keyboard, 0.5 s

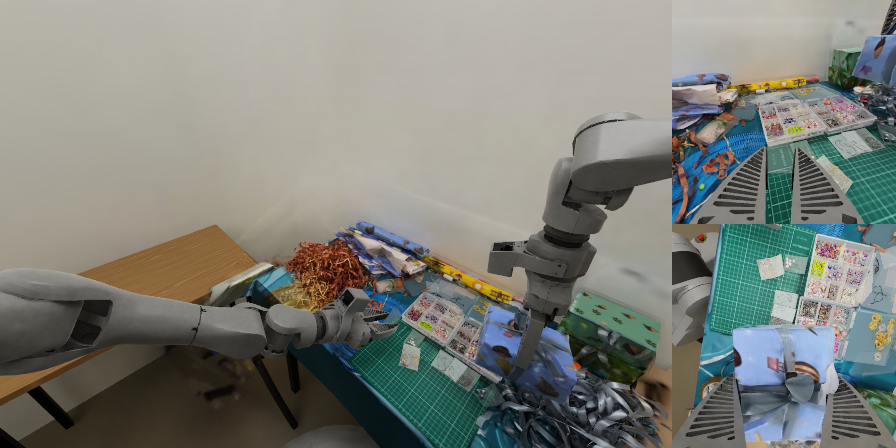R 384 481 361, 6 100 -3, 53 0 85, 118. L 146 601 502, 77 46 45, 49 2 -87, 35. Base. Camera 675, 0 51 86, 100 0 0

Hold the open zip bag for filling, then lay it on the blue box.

R> a56 f22 s16 q1 x41 L> d2 w15 i5 q1 l10 x4
